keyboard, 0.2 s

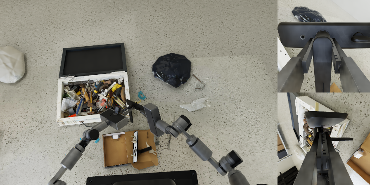R 5 1193 496, -44 66 60, 25 74 -63, 2. L -59 1245 545, 71 31 63, 69 -48 -55, 22. Camera 1428, -1 89 46, 100 1 0

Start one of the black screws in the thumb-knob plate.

R> a1 r1 s1 x2 L> x22
